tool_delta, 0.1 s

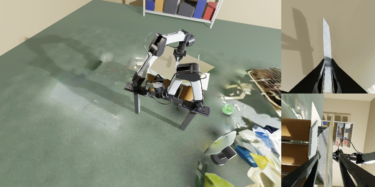R 140 785 737, 2 5 100, -8 -100 5, 51. L 327 757 926, 1 100 6, 97 0 -26, 18. Camera 877, 0 81 59, 100 0 0

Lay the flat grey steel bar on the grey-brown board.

R504504502499497503501 L496499507502503499482
